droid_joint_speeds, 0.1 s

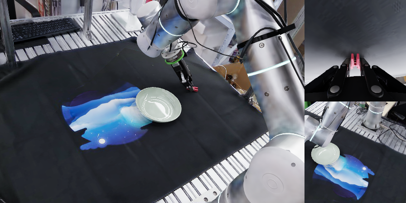R joints 4 -55 -17 90 -25 28 -43, 543 -373 14, -42 -52 -74, 79 -62 0, 16. Camera -19 481 792, 49 -54 -69, -55 -80 24

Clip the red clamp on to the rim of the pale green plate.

[-0.02, 0.18, 0.01, -0.02, 0.04, -0.12, -0.08, 1.00]
